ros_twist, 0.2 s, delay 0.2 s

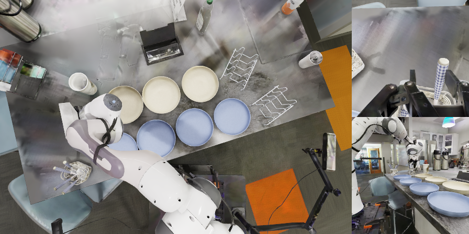R 478 636 156, -22 72 -65, 96 28 -2, 48. Camera 450 206 988, 10 -6 -99, 2 -100 6

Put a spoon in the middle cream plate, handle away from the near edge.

twist: {linear: {x: -0.002, y: 0.000, z: 0.001}, angular: {x: -0.02, y: 0.01, z: 0.01}}
gripper: {position: 0.048}
